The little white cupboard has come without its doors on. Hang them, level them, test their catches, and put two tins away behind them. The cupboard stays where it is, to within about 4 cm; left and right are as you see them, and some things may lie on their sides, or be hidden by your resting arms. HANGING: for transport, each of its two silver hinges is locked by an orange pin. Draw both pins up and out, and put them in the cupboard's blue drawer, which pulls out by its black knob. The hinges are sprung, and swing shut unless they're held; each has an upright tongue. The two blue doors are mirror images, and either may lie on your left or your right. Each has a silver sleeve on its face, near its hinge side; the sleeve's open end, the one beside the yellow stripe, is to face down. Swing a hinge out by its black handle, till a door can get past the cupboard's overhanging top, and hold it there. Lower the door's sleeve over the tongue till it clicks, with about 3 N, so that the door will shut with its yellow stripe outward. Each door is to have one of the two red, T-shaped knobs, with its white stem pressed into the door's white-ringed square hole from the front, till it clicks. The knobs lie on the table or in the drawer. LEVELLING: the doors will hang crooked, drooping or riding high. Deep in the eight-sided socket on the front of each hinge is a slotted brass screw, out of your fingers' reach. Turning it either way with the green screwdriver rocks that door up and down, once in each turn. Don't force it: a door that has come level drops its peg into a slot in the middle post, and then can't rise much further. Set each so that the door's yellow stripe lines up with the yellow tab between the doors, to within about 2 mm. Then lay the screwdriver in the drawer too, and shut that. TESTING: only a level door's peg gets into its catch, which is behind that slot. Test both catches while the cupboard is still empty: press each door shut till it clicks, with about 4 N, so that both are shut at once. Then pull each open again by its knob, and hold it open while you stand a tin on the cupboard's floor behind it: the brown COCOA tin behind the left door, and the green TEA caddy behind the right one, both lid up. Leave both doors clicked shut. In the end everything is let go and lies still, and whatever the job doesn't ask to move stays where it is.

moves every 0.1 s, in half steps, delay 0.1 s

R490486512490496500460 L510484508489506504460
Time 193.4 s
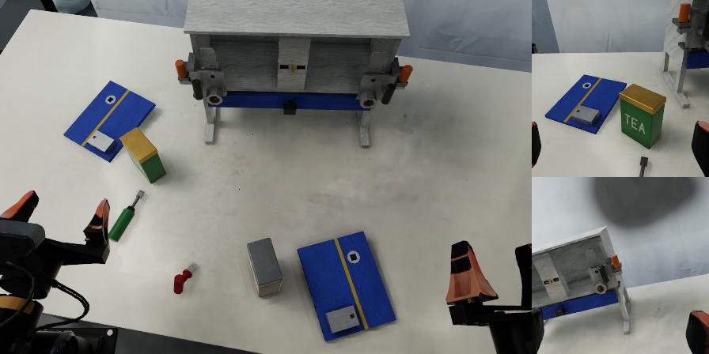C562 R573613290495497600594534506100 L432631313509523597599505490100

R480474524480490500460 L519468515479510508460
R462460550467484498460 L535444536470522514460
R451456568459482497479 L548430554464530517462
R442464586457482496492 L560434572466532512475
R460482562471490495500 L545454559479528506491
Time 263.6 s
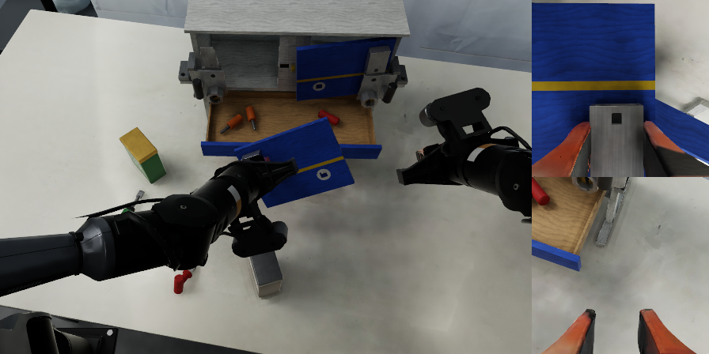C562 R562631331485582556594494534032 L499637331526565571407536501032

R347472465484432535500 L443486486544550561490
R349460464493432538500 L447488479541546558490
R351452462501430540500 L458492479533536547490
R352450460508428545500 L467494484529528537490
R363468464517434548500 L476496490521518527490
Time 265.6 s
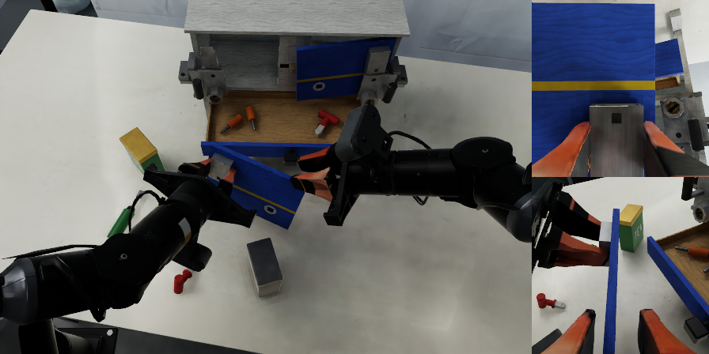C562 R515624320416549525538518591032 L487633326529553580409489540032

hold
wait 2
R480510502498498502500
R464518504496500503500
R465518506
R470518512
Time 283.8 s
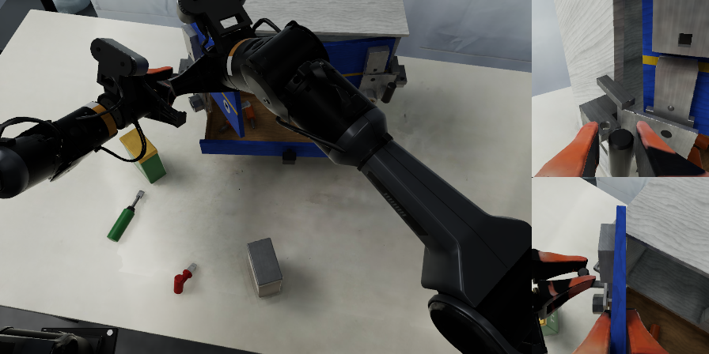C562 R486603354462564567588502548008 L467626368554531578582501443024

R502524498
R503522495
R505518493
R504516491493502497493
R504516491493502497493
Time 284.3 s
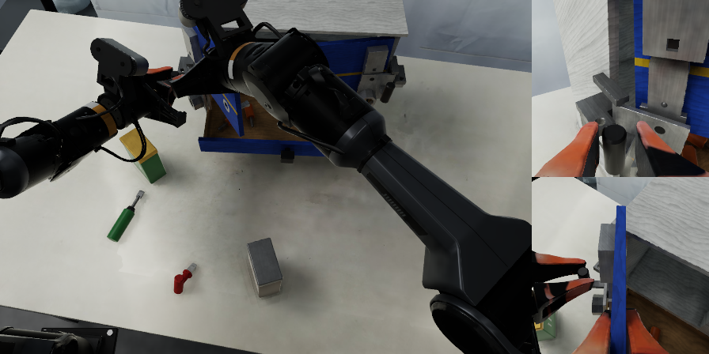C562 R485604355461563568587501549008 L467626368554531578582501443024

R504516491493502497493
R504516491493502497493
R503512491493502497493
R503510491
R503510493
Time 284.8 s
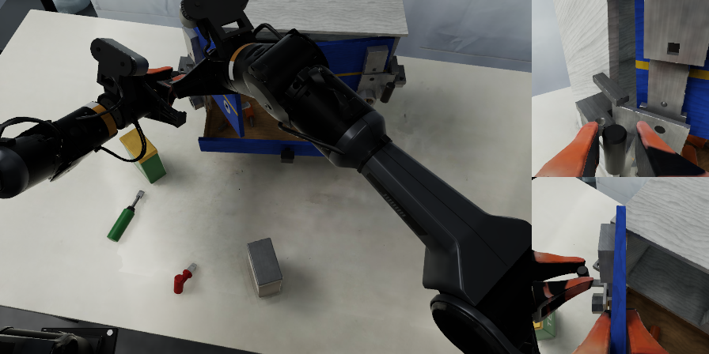C562 R486605355461563568587502548008 L467626368554531578582500443024

R503510493
R503510493
R503508493
R501506496
R501506496
R499506496
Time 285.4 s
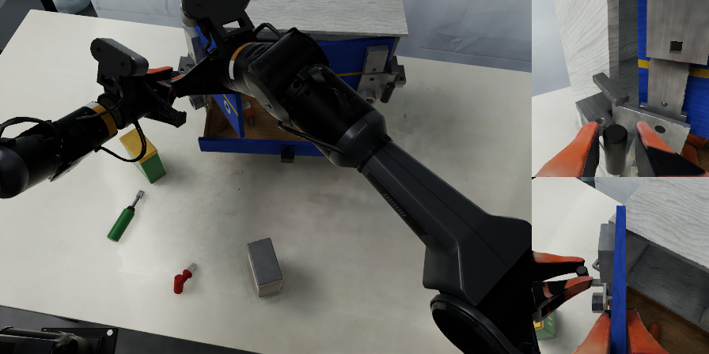C562 R486605355462564567588502547008 L467626368554531578582500443023

R497510496
R497508496
R495506497
R497506496
R497506496
R498506498
R498506498
R496500499
R494496501
R492490503
R491486506
R491494504
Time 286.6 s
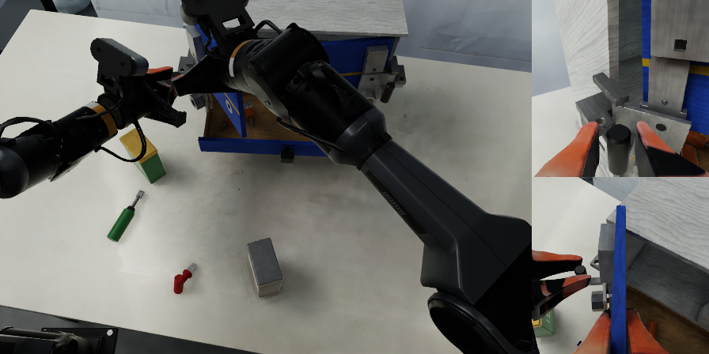C562 R487604355464565567588501547008 L467626368554531578582500443023

R492502503
R492506503
R492512503
R492510503
R492510503
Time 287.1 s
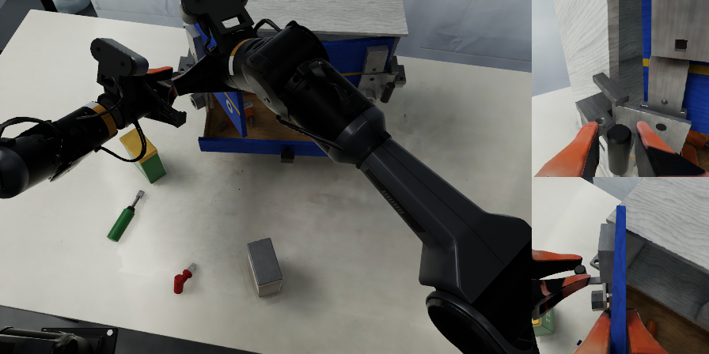C562 R487604355463565567588501548008 L467626368554531578582500443023

R492508501
R492508501
R492508503
R492508503
R492508501
R492508501
R492506501
R494506503
R494506503
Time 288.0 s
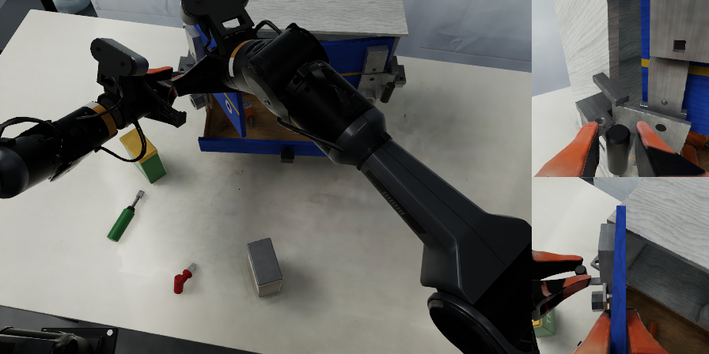C562 R486604355463564567588501547008 L467626368554531578582500443023

R494506501
R494506503
R496504501
R498504500
R498504502
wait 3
R499498504
R499492506
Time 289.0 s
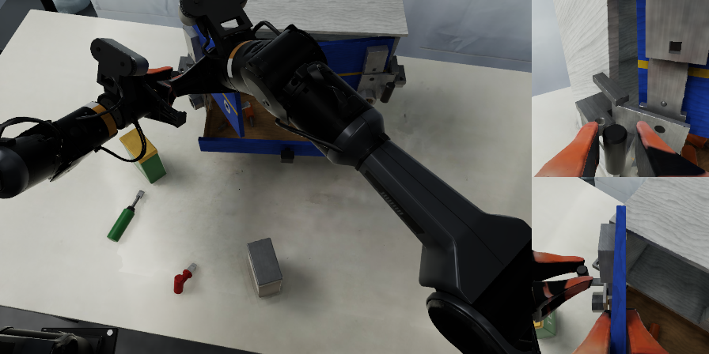C562 R486605355462564567588502548008 L467626368554531578582500443023

R499488508
R501484508
R503490508
R505496505
R505502505
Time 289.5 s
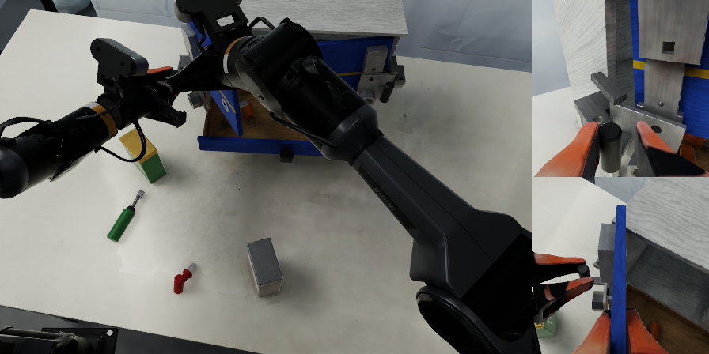C562 R485604355463565566588501548008 L467626368554531578582500443023

R505506505
R505504505
R505504505
R505504505
R505504505
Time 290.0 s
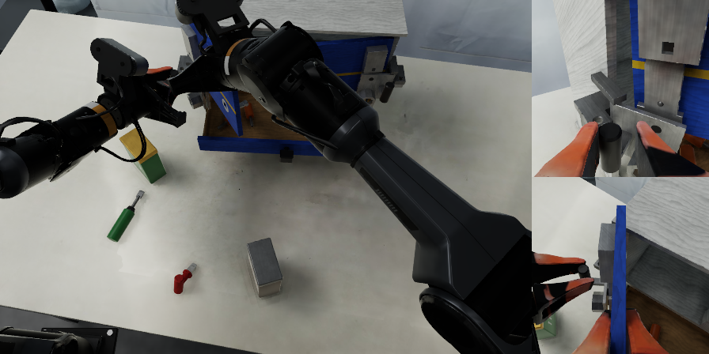C562 R485605355463564567588501548008 L467626368554531578582500443023

R505502505
R505502505
R505504505
R505504505
R505504505
R505502505
R505502503
R505502505
R505504505
R503496504
R503488504
R500482502
R500476502
R500478502
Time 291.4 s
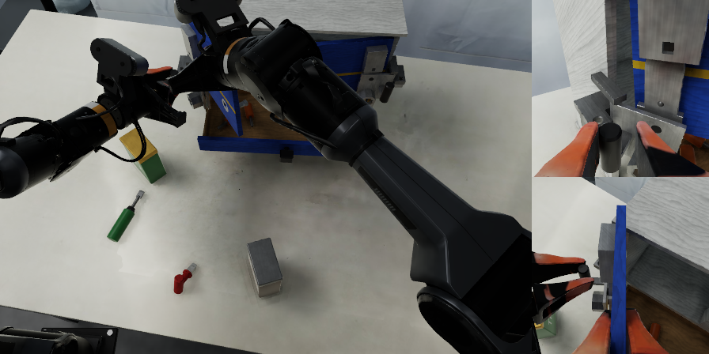C562 R485604355463565566588501548008 L467626368554531578582500443023

R500478502
R500480502
R500480502
R503480504
R500480502
R500482502
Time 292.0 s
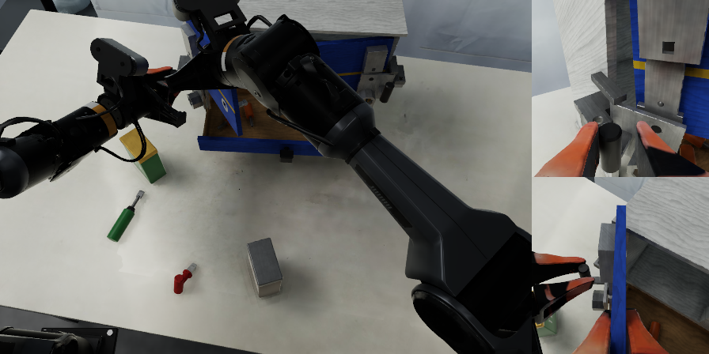C562 R485604355464566566588501547008 L467626368554531578582500443023

R502482502
R500484502
R500484502
R502484502
R500486502
R500486502
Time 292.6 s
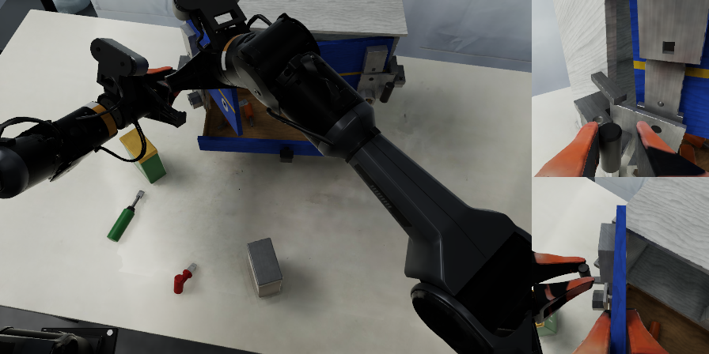C562 R485604355464566565588501548008 L467626368554531578582500443023

R500486502
R500488502
R500488502
R500490502
R500490502
R500490502
R500490502
R500492502
R500492502
R500492502
R500492502
R500492502
R500494502
R500494500
R500494502
R500494500
R500494500
R500496502
R500496500
R500494500
R500496500
R500496500
R500496500
hold
R500496500
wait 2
R501496504
R501496506
R503494508
R504492509
R504494509
R503500508
R503506506
R503506506
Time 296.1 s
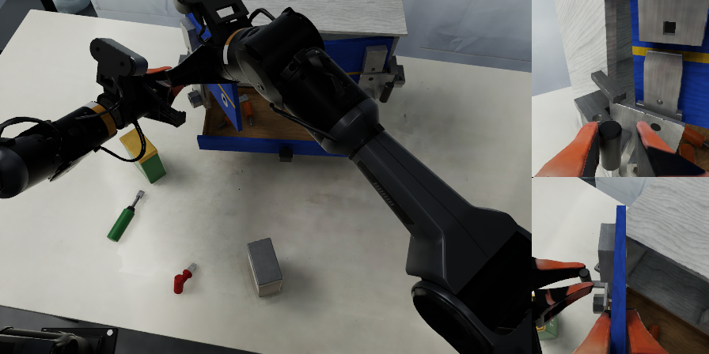C562 R485602356463565566588502548008 L466626368554531578582500443023

R503506506
R503506506
R503506504
R502506502
R502506502
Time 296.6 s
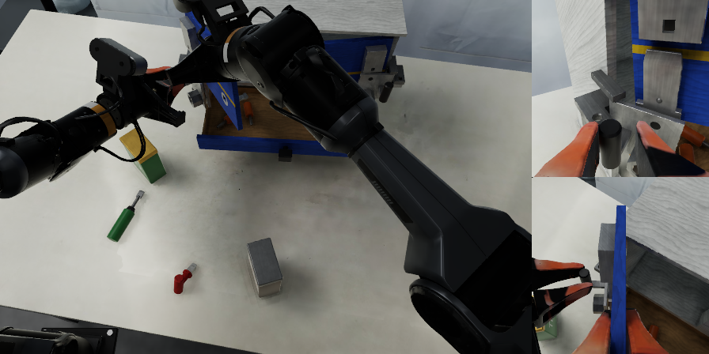C562 R485602356463565566588501548008 L466626368554531578582500443023

R502506502
R502506502
R502506502
R502506502
R502506502
R502506502
R502504502
R502504502
R502504502
R502504500
R502504500
R502504500
R500504502
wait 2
R500506502
R501508504
R501512506
R501514508
R501518506
R501524504
R500528502
R502532500
R502530498 L504498499
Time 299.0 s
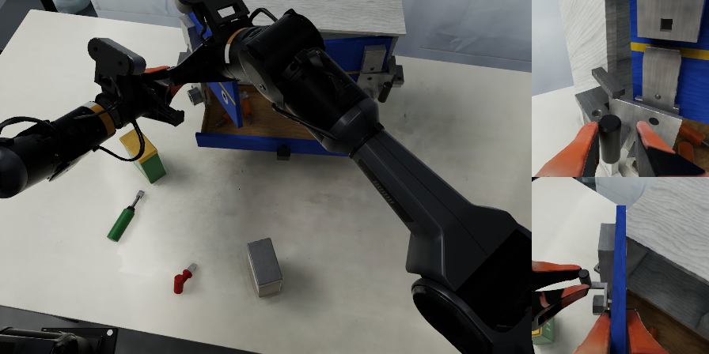C562 R485603358462563567587501549008 L466626368553531579583500444023

R502528498 L504498499
R501526496493502497493 L504498499
R503526495493502497493 L504498499
R503526495493502497493 L504498499
R503526495493502497493 L504498499
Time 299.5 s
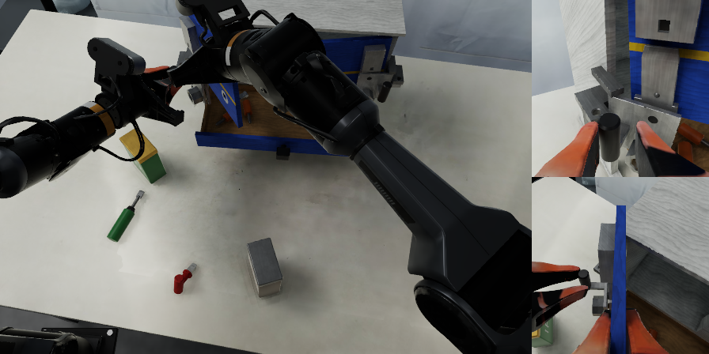C562 R485603358461563568587501549008 L465626368553531579583500444023

R503526495493502497493
R503526495493502497493
R503526495491502497493
R503526495491502497493
R503526495491502497493
R503524495493502497493
R503522495493502497493
R501522496493502497493
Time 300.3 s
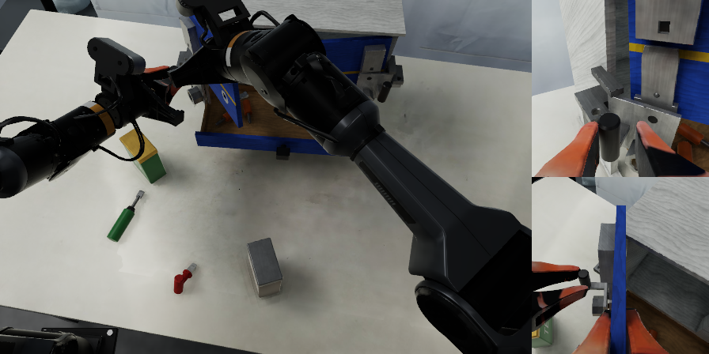C562 R485603358461562568587501549008 L465626368553532579583500444023

R501520496493502497493
R503518495494502499493
R501516496494502499493
R501516496
R499508496
R499506496
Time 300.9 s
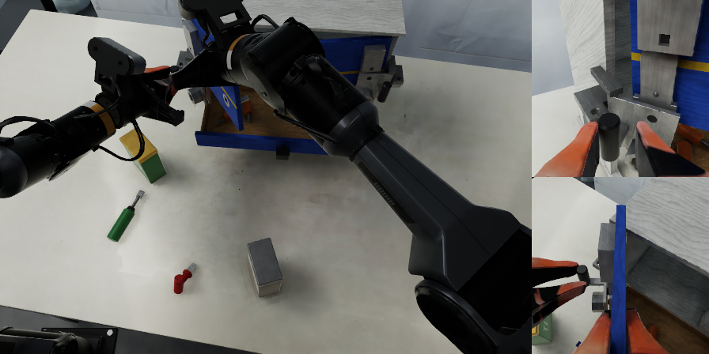C562 R485605358462564567588501548008 L466626368553532579583500444023

R499504496
R500506498
R499504496
R500504498
R500504498
R500504498
R500504498
R500504498
R500504498
hold
R498498500
R496492503
R497488505
R497484507
R497492505
R497498505
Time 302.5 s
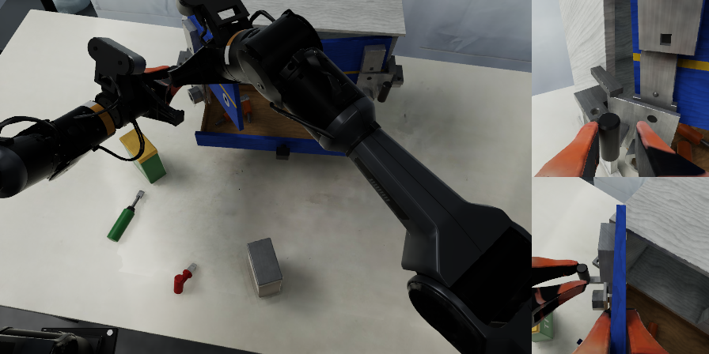C562 R485604358463566566588501548008 L466626368553532579583500444023

R497504505
R499508504
R497508505
R497506505
R497506505
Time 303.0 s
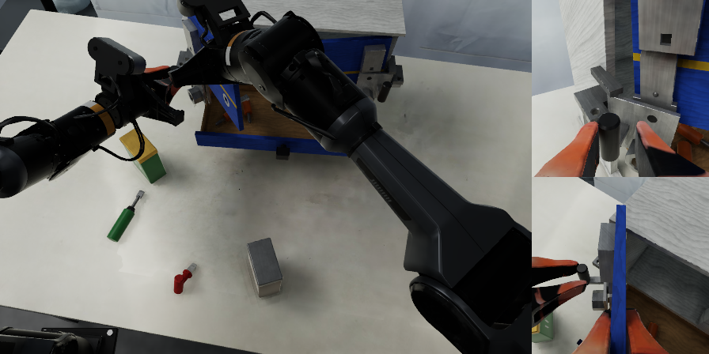C562 R485604358463565566588502548008 L466626368553532579583500444023

R497506505
R497506505
R497506505
R497506505
R497506505
R497506505
R497506505
R497506505
R497506505
R497506505
R495500507
R496496511
R494490513
R495486515
R495494515
R495500515507498503493
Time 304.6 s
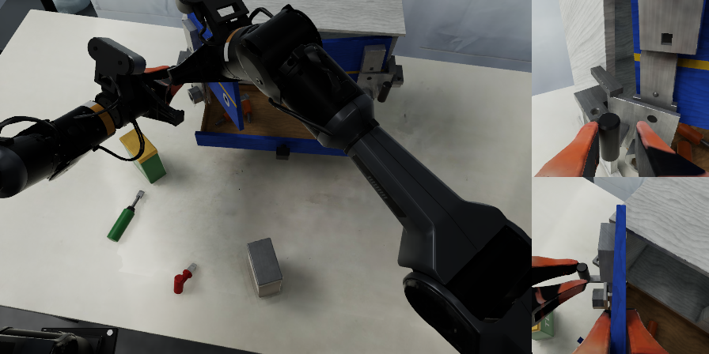C562 R485604358464567565588501548008 L466626368553532579583500444023

R494506513507498503493
R496510513507498503493
R495508515507498503493
R494508513507498503493
R494508513506498501493
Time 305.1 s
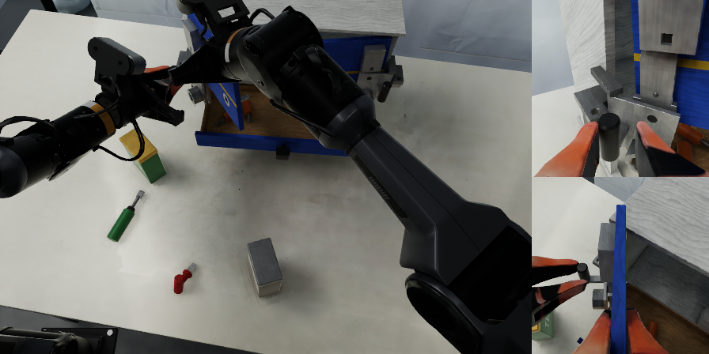C562 R485604358463566565588502548008 L466626368553532579583500444023

R495508515
R494508513
R494508513
R494506513
R494506513
R494508513
R494506513
R494506513
R494508513
R494506513
R496498511504500501493
R497490509
R499482504502500500493
R498476502
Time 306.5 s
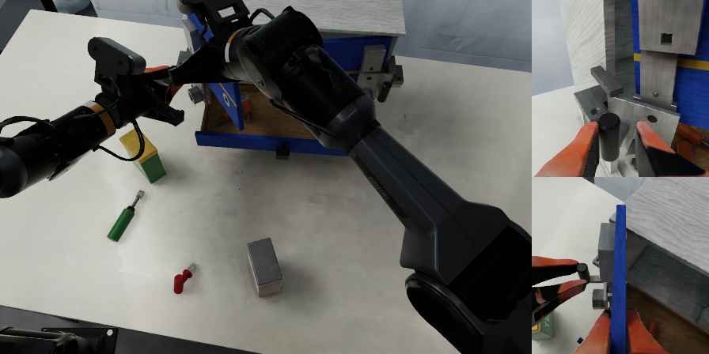C562 R485604358463567565588502548008 L466626368553532579583500444023

R499478504
R499482504
R499482504
R499482504
R499482504
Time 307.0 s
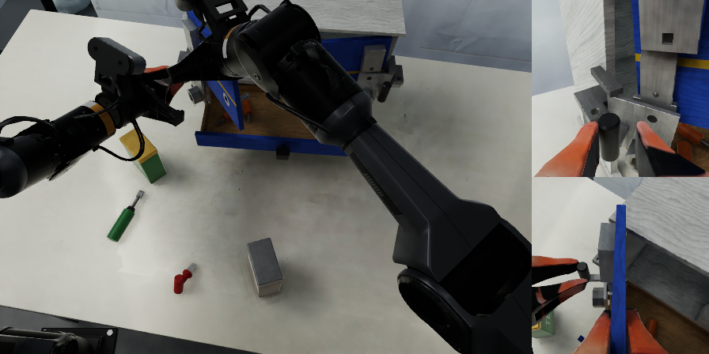C562 R485604358464568564588501548008 L466626368553532579583500444023

R499482504
R499482504
R499484504
R499484504
R498484502
R498486502
R498486502
R498488502
R498488502
R498488502
R498488502
R498490502
R498490502
R498490502
R498490502
R498492502
R498492502
R498492502
R498492502
R498492500
R498494500
R498494500
R500494500
R500494500
R498494500
R498494500
R500494500
R500496500
R500496500
R500496500
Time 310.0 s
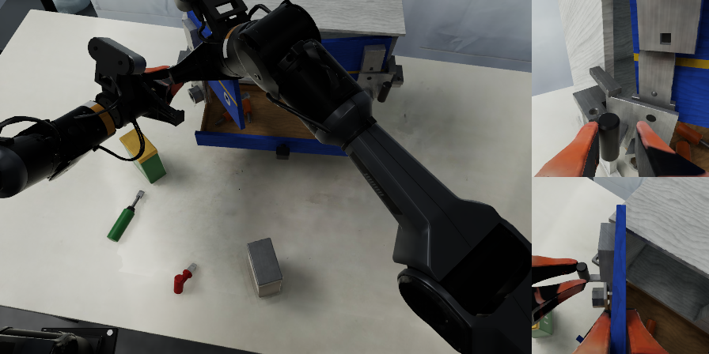C562 R485604358464567565588500548008 L466626368553531578583500444023

R498496500
R500496500
R500496500
hold
R500496502500498502493
R501496506500494502493
R501498508503492504493
R502498510505492503493
R502498510507492503493
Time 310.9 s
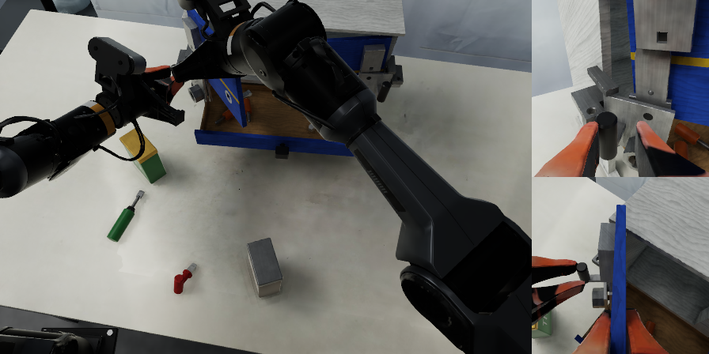C562 R486604360462566564586501550008 L466626368554531578582500443024

R501498506506490501493 L496504501
R504500499504490497493 L483508505
R503500495501492494493 L481508506498494500500
R503502493501494494493 L481508506498494500500
R503502493501496494493 L485508505498494500500
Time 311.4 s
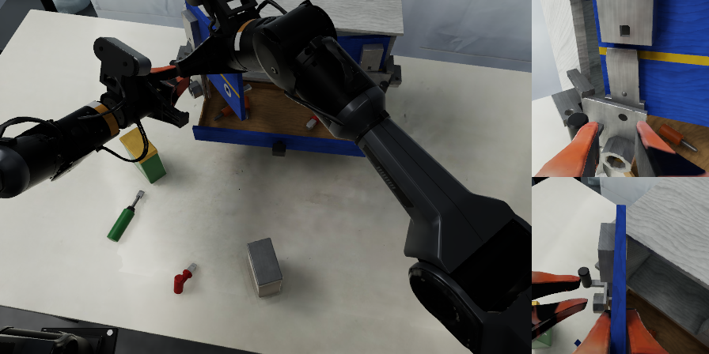C562 R486603361458563565585503552008 L468625367556530577581501441024

R503502493501496494493 L489508504
R503502493499496494493 L492508501
R501504494499496494493 L494506501
R501506494 L496504501
R501506492
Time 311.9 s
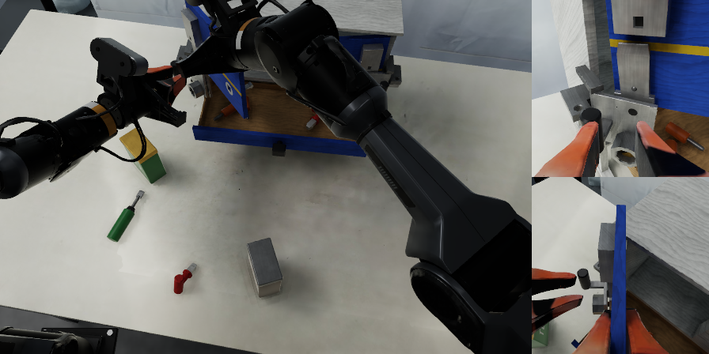C562 R486603362458563566584500554008 L467626368555530578582501443024

R501506492
R499506492
R497508494
R497510494
R497510494
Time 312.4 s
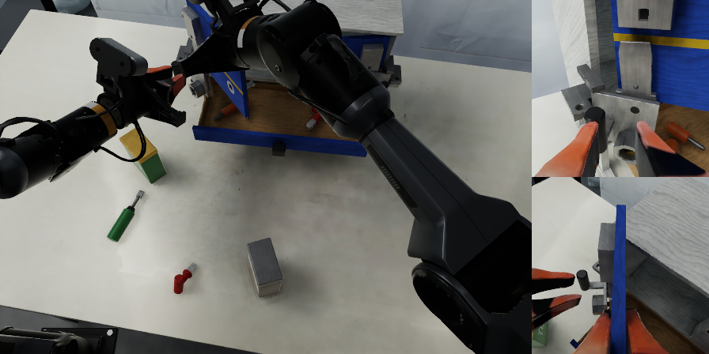C562 R487602362458563566584500554008 L467626368554530578582501443024

R495508495
R495508495
R495506495
R495504497
R495504497
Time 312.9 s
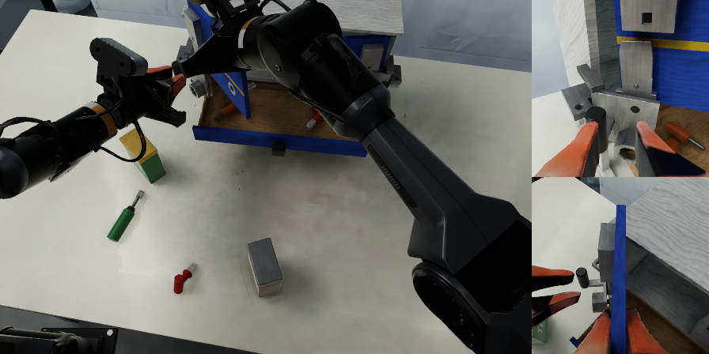C562 R487602361458563565584500554008 L467626368554530578582501443024

R494506501
R492506503
R491508506
R489508508502500502493
R491514508
R491518508
R493522505
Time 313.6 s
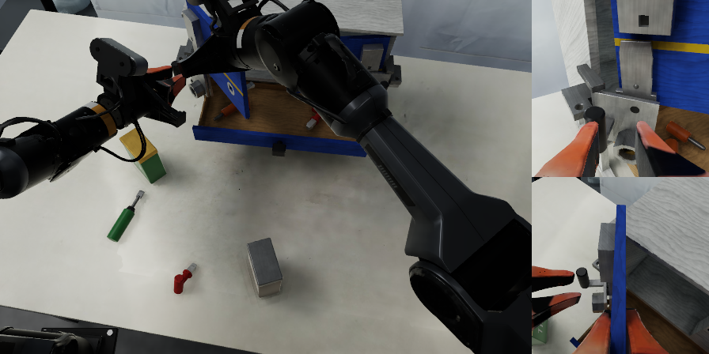C562 R486603362458563565584500554008 L467626368554530578582501443024

R495524505
R497518505
R499510504
R499510504
R501510504
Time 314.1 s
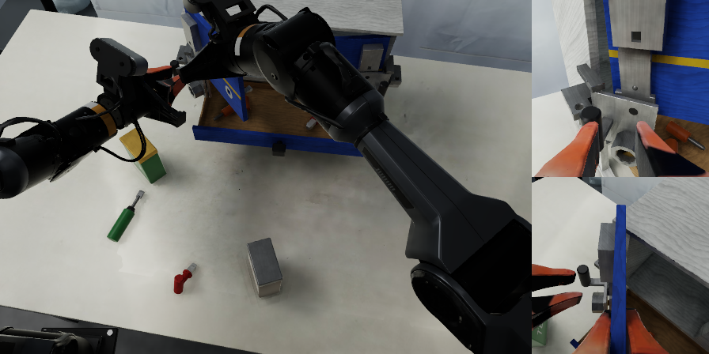C562 R485605362458563565584500554008 L467626368554530578582501443024

R501510504
R499510504
R499510504
R500508502
R500508502
R498508502
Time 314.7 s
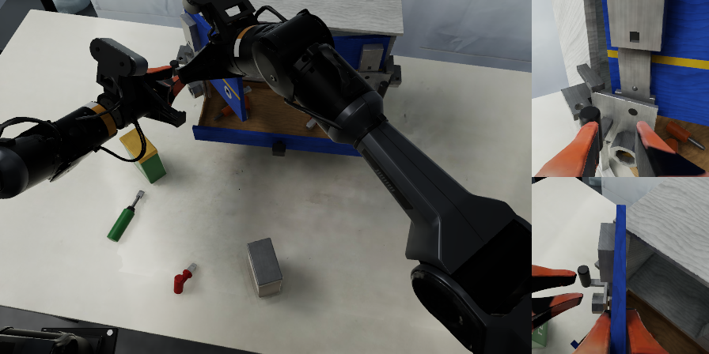C562 R485605362457562566584500554008 L467626368554530578582501443024

R498508502
R500506502
R500506502
R500506502
R500506502
R500506502
R500506502
R500504502
R500504500
R500504500
R500504500
hold
R500504500
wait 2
R500498502
R501494506
R501490508
R501484508
R503490506
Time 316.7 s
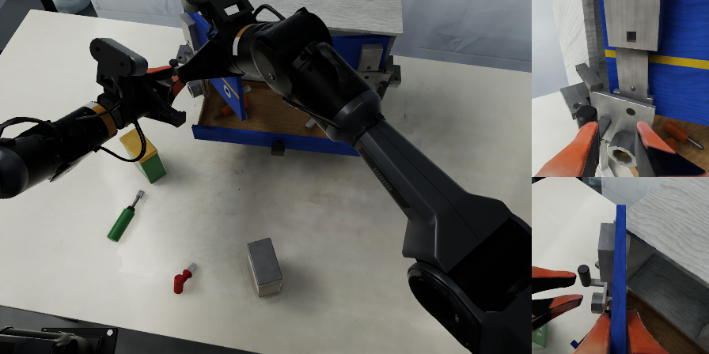C562 R485605362458563566584500554008 L467626368554530578582501443024

R505496503
R505502503
R507506503
R506504501
R506504501
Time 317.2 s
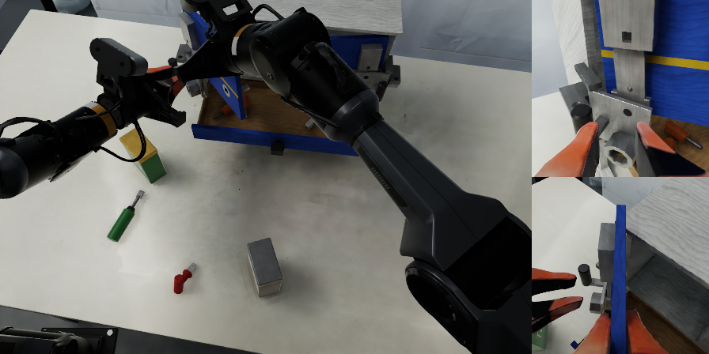C562 R484605363457562566584500555008 L467626368554530578582501443024

R508504501
R508502501
R508502501
R508502501
R508502501
R506502501
R506502501
R506502501
R506502501
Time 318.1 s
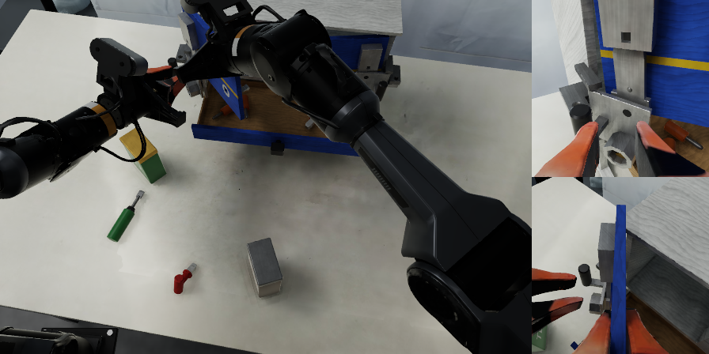C562 R484605363457561566584500555008 L467626368554530578582501443024

R506502501
R506502501
R504502501
R504502501
R504502501
R504502501
R504502501
R504502501
R504502501
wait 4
R502496502
R502492502
R503488504
R499484506
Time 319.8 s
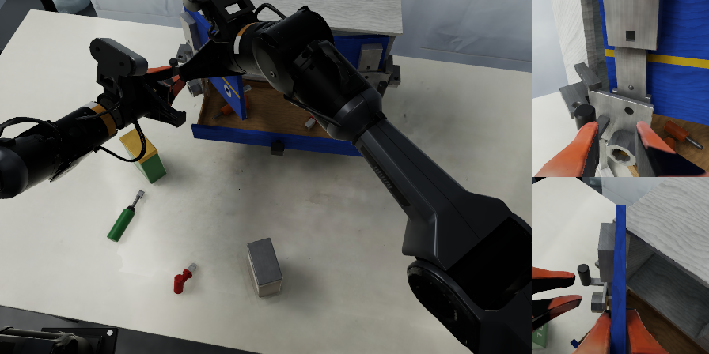C562 R485605362458563565584501554008 L467626368554530578582501443024

R497490505
R497496505
R497502505
R497506505
R497506505
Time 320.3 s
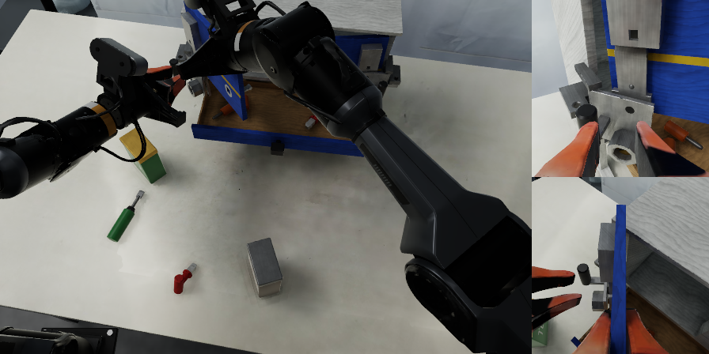C562 R485605362458563565584501554008 L467626368554530578582501443024

R497504505
R497504505
R497502505
R497504505
R497504505
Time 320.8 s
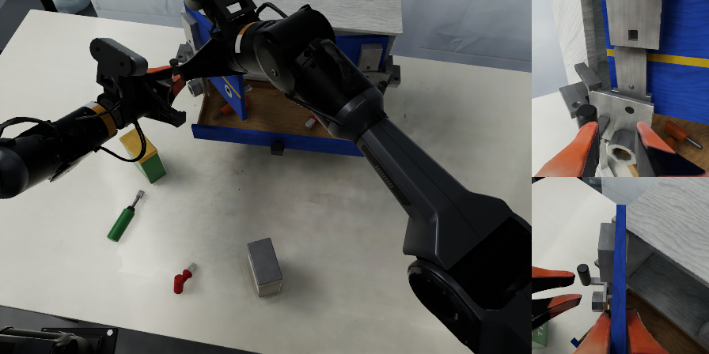C562 R485605362457563565584501554008 L467626368554530578582501443024

R497502505
R497502505
R497502505
R496502503
R496502503
R496502503
hold
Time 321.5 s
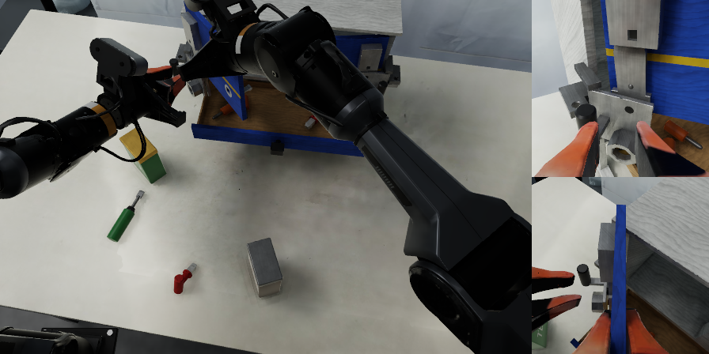C562 R485605363457562565584501554008 L467626368554530578582501443024

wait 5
R498494502
R498486500
R498480500
R500474500500500500493
R500476500
R498478500
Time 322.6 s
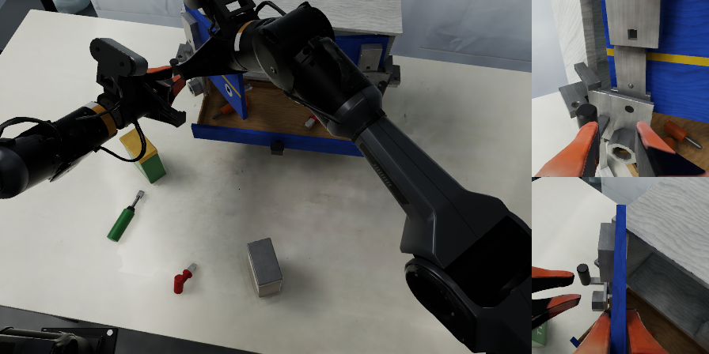C562 R485605363458564565584500554008 L467626368554530578582501443023

R498478500
R498478500
R498478500
R498478500
R498480500
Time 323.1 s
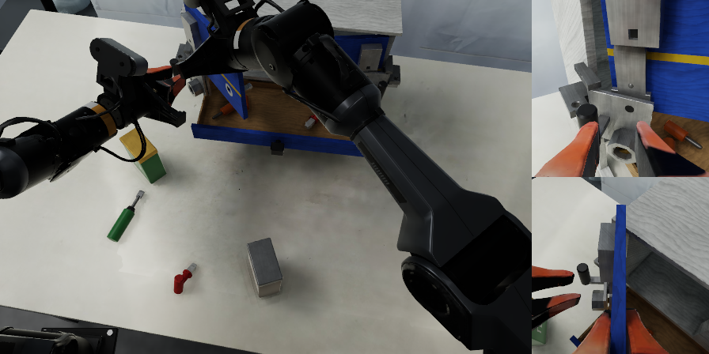C562 R485605363458564564584500554008 L467626368554530578582501443023

R498482500
R500482500
R498484500
R500484500
R500486500
R498486500
R500486500
R500488500
R500488500
R500488500
R500490500
R500490502
R500490502
R500490500
R500492500
R500492500
R498492500
R500494500
R498496500
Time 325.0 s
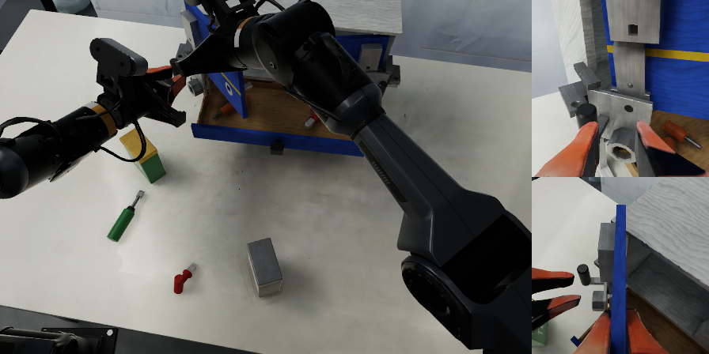C562 R486604363458564564584501554008 L467626368554530578582501443023

R498496500
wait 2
R499498504
R499496506
R498500511
R498508511
R499518508
R499522506495500495493
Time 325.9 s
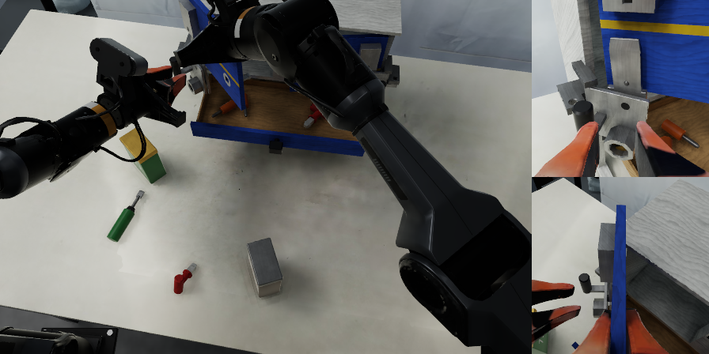C562 R485600364457562566584502554008 L467626368554530578582501443023

R499522504495498495493
R499524504495498495493
R498524502
R498524502
R498522502
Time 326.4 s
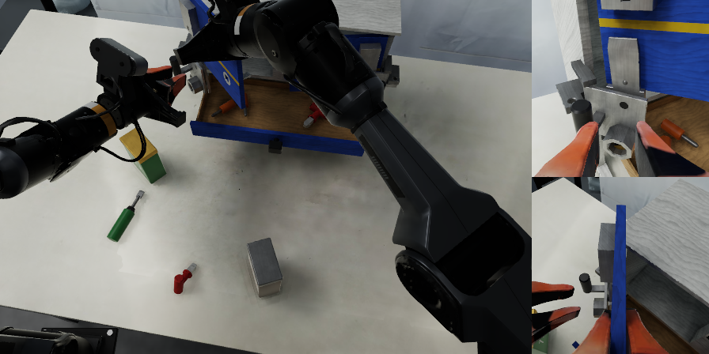C562 R485600364457562566584502554008 L467626368554530578582501443023

R500522502
R500520500
R500520500
R500518500
R500518500
